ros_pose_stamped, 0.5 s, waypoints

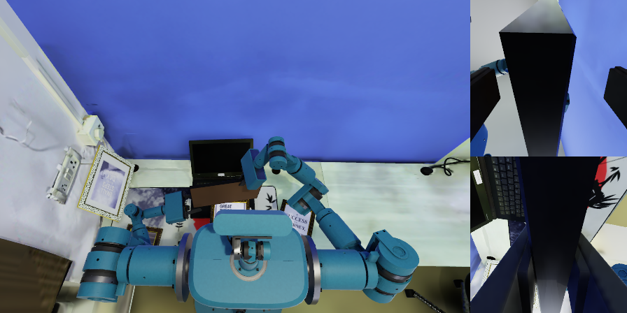R 376 8 340, -5 38 -92, -98 -20 -3, 15. L 342 215 178, 19 -97 17, 98 19 0, 71. Camera -108 33 1328, 53 1 -85, 2 -100 1
right_pose: {position: {x: 0.3762, y: 0.0081, z: 0.3400}, orientation: {x: -0.763, y: 0.616, z: 0.142, w: 0.134}}
right_gripper: {position: 0.0150}
left_pose: {position: {x: 0.3418, y: 0.2154, z: 0.1779}, orientation: {x: 0.412, y: 0.496, z: -0.485, w: 0.590}}
left_gripper: {position: 0.0714}

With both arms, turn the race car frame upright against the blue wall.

right_pose: {position: {x: 0.3633, y: -0.1084, z: 0.3046}, orientation: {x: -0.652, y: 0.717, z: 0.188, w: 0.160}}
right_gripper: {position: 0.0000}
left_pose: {position: {x: 0.2881, y: 0.2509, z: 0.1671}, orientation: {x: 0.472, y: 0.533, z: -0.436, w: 0.550}}
left_gripper: {position: 0.0720}
